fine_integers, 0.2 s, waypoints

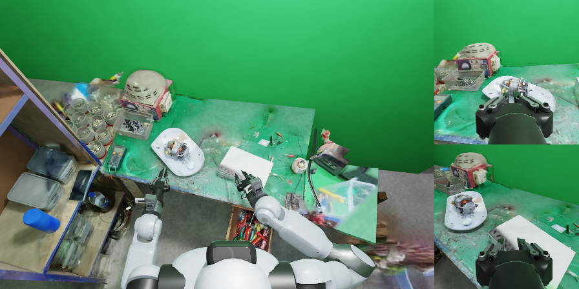R 470 -96 140, 76 24 -61, 34 -94 6, 30. L 500 244 134, 94 -12 -31, -13 -99 -2, 11. Camera 3 36 1282, 48 -3 -88, -3 -100 1
46984,-9562,13997,-26826,-5117,-13363,3029,49993,24390,13424,24883,-1802,18057,1069

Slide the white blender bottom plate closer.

49948,-5566,13715,-26723,-6753,-13093,2977,54460,25109,13393,25209,-2032,17648,1013
